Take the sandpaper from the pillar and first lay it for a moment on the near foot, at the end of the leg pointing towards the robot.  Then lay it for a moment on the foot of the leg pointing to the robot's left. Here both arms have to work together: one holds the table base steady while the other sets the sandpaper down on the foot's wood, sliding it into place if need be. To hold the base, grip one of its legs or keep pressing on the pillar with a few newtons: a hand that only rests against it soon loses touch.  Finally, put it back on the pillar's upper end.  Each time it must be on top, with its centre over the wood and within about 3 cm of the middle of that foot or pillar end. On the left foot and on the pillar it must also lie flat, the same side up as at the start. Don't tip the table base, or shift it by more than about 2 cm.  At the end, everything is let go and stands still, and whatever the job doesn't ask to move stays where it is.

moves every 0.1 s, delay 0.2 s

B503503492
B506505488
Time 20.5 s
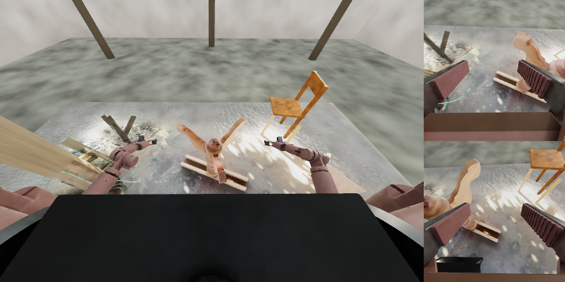C554 R608680380496569573600504501081e614623254 L387677378499566575600498504081e385622251 E500554

B509508483
B511510481
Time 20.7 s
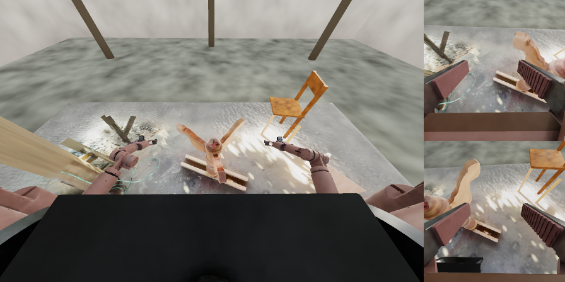C554 R608680380497569573600505500081e614623254 L387677379499566575600498503081e385622251 E500554

B512511480
B512511480
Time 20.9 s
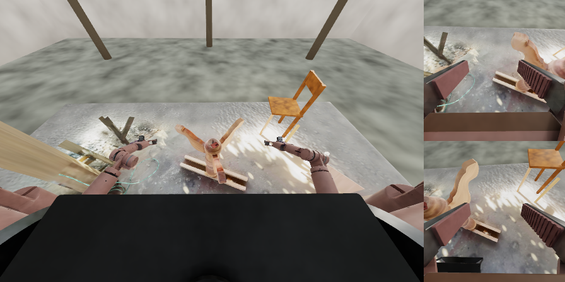C554 R608680380497569573600504500081e614623254 L387677379499566575600498503081e385622251 E500554

B512511480
B512511480
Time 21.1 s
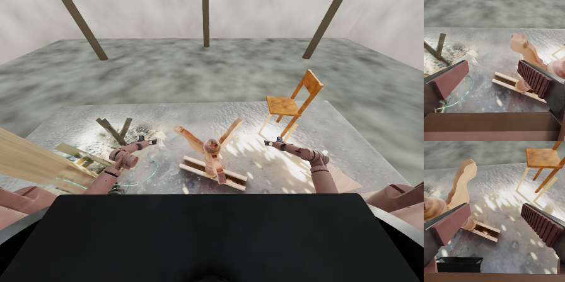C554 R611681382497569573600504500081e616624256 L390678381499566575600498503081e387623253 E500554

B512512480
B512512480
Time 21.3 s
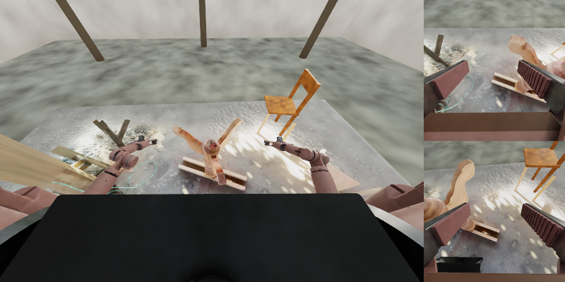C553 R610678384497569573600504500081e615621258 L389675384499566575600498503081e386620256 E500554

B512512480
B513511480
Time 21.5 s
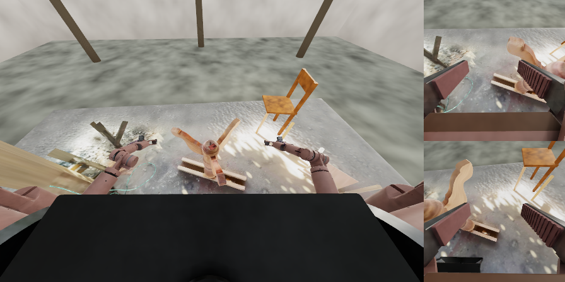C554 R611681379498569573600504499081e614624253 L390678381500566575600498502081e386623253 E500554

B513511480
B513511480
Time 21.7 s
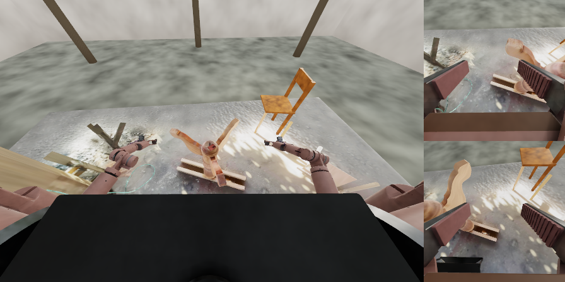C554 R611682381497569573600504500081e616624255 L390678380499566575600498503081e387624253 E500554

B512512480
B512512480
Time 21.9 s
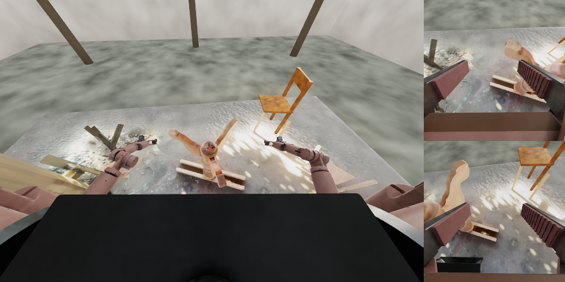C554 R610682381497569573600504500081e616625255 L389679380499566575600498503081e387624252 E500554

B512512480
B512511480
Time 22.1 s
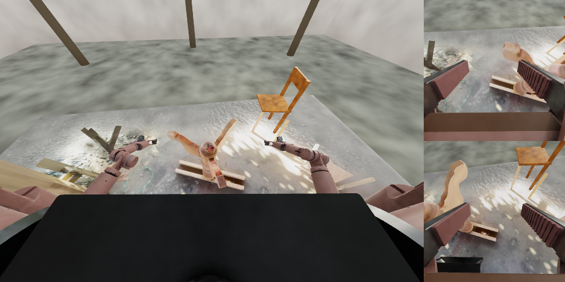C554 R607679382497569573600504500081e611622256 L385676382499566575600498503081e383621254 E500554

B512511480
B512511480
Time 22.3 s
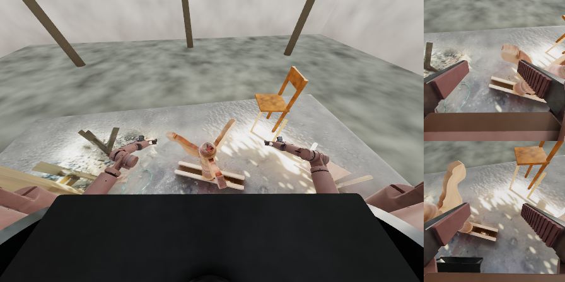C554 R613680382498569573600504499081e616622255 L392677384500566575600498502081e387622256 E500554

B512511480
B512512480
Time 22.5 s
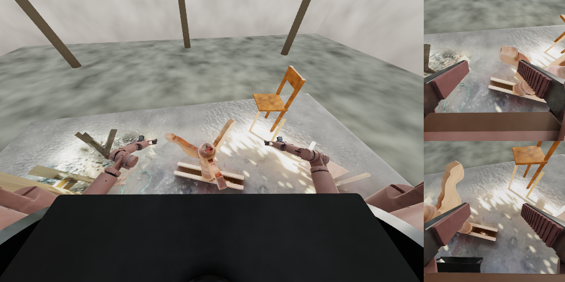C554 R613680381498569573600504499081e616622255 L392677384500566575600498502081e387622256 E500554

B512512480
B512512480
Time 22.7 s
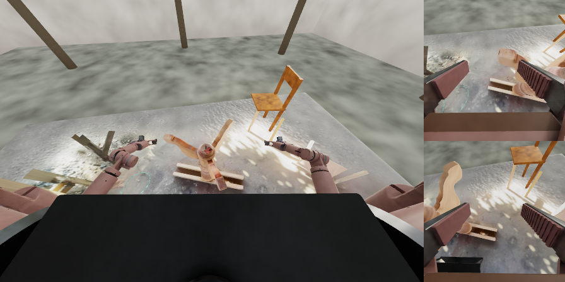C554 R611682379498569573600504499081e615625253 L390679381500566575600498502081e386624253 E500554

B512511480
B512511480
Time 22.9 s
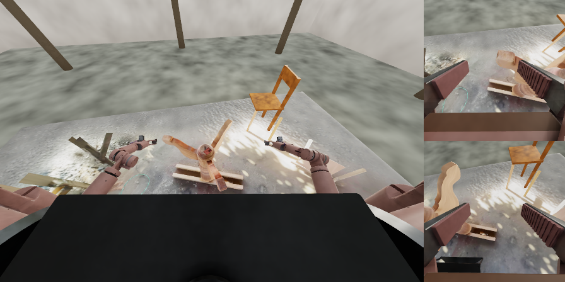C554 R611681382498569573600504499081e615623256 L390678384500566575600498502081e386623256 E500554

B512511480
B512512480
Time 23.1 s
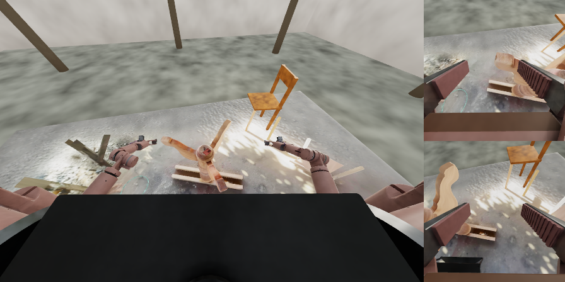C554 R611681382498569573600504499081e615623256 L390678384500566575600498502081e386623256 E500554

B512512480
B512512480
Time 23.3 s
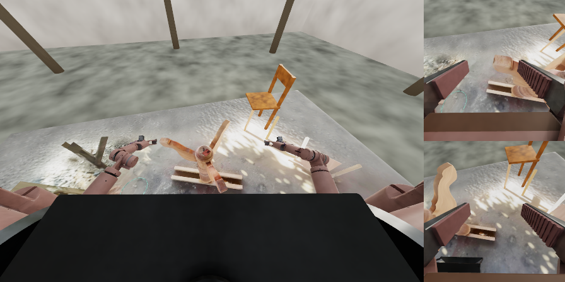C554 R616684381496569573600504502081e623626255 L395680378498566575600498505081e395625250 E500554

B512511480
B512511480
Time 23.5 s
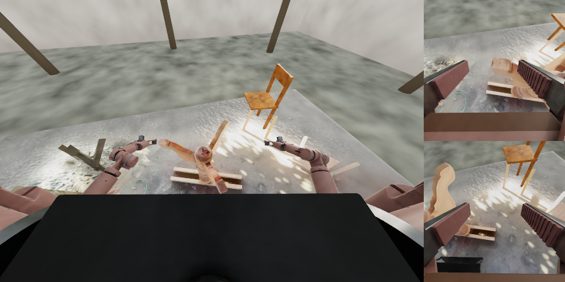C554 R605681384498569573600504499081e609624257 L384678385500566575600498502081e381623257 E500554

B512511480
B512512480
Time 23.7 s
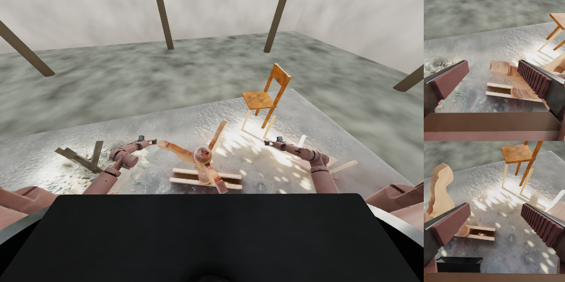C555 R609683377498569573600504499081e613625251 L388680379500566575600498502081e384625251 E500554

B512512480
B512512480
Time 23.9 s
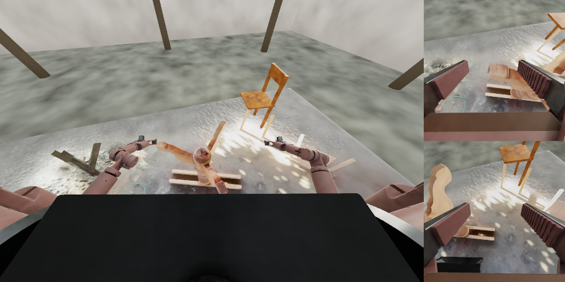C555 R609683377498569573600504499081e613625251 L387680379500566575600498502081e384625251 E500554

B511511480
B511511480
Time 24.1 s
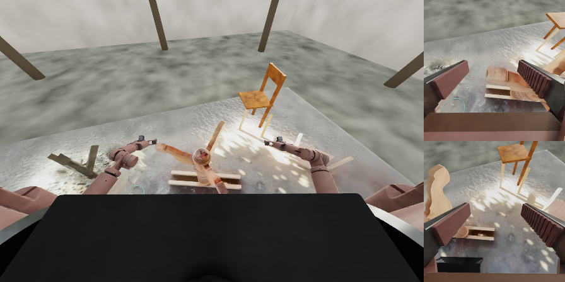C554 R609680379498569573600504499081e612623253 L388677382500566575600498502081e384622254 E500554

B511511480
B512512480
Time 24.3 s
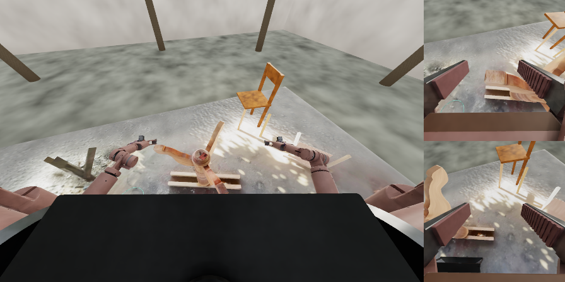C554 R609681381497569573600504499081e613623255 L388677382500566575600498503081e385623254 E500554

B512512480
B512512480
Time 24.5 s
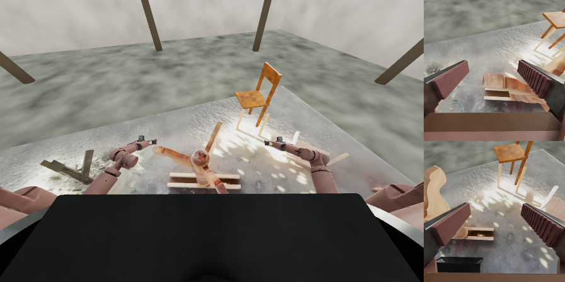C554 R610682381498569573600504499081e614624255 L389679383500566575600498502081e385624255 E500554

B512512480
B512511480
